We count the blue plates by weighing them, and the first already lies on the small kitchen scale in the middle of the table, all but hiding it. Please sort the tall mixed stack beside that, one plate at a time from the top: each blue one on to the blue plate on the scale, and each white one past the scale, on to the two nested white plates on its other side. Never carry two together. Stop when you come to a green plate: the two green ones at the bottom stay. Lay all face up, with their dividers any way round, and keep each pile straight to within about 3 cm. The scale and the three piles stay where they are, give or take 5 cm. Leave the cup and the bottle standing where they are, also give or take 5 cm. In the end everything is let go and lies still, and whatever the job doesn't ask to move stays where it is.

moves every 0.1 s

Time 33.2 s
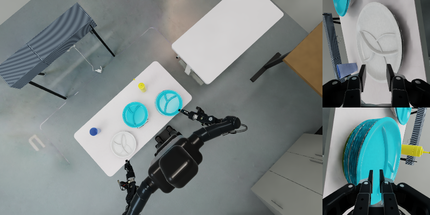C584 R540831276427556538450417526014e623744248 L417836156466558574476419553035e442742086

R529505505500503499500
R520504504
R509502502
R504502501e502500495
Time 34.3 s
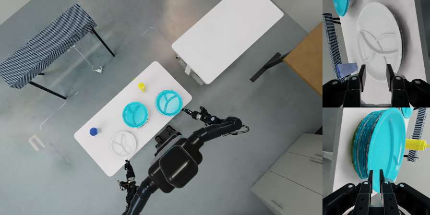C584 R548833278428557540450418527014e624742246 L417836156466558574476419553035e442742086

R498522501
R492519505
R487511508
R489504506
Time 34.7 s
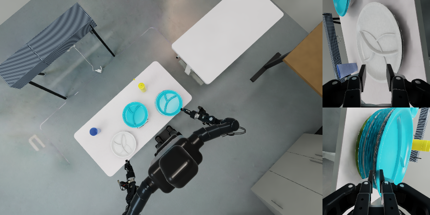C584 R546840279429557540450418527014e623750244 L417836156466558574476419553035e442742086

R494501503
R498500501500501500486e501504494
R499500500500501500486e501503493
R499499499500500500495
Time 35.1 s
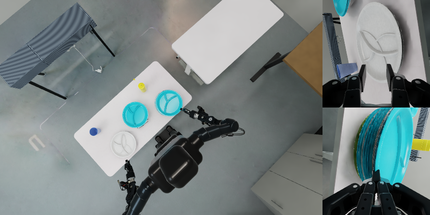C584 R545840280429557541450418527002e623751243 L417836156466558574476419553035e442742086

hold
hold
hold
hold
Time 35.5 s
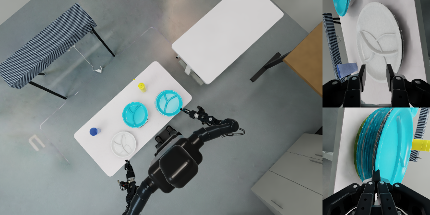C584 R545840280429557541450418527002e623751243 L417836156466558574476419553035e442742086

R497492499500500501498
R495484499501500502498
R478475496502498503498
R462469493502495504498
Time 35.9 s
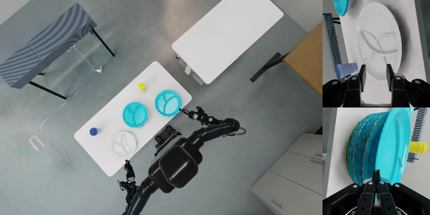C584 R539834278427556540451417526002e623750244 L417836156466558574476419553035e442742086

R444476489501493504498
R435487488501492502498
R428492487501492502498
R426493488502492503498
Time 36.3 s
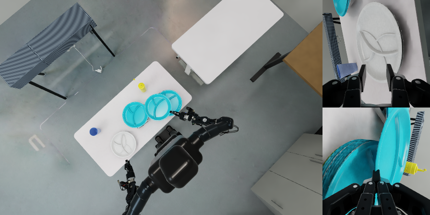C584 R515831272423556531448417519002e618762247 L417836156466558574476419553035e442742086

R426495488501492504498
R426497487500492503498
R427501488501492502498
R427504487501492503498
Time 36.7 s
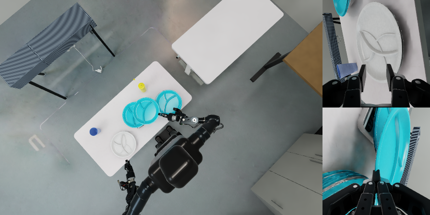C584 R487833266419555522447416513002e600782251 L417836156466558574476419553035e442742086

R432511487500493502498
R437517487500493501498
R452521491500495499498
R466523494500497498498
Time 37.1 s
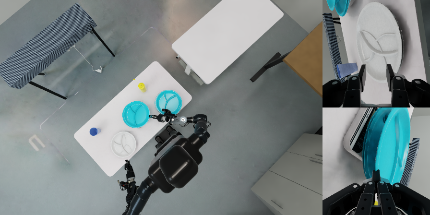C584 R466841261419556515445417509002e581792253 L417836156466558574476419553035e442742086

R481519497500498498498
R490513498499499498498
R495505501
R497500500
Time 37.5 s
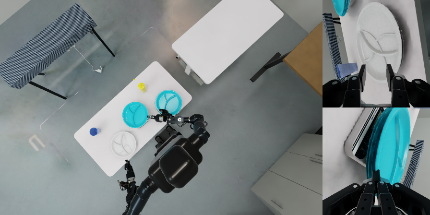C584 R463846261420558514442419509002e575794253 L417836156466558574476419553035e442742086

hold
hold
R499499500500500501514
R499499500500500501509
R500500500500500500506
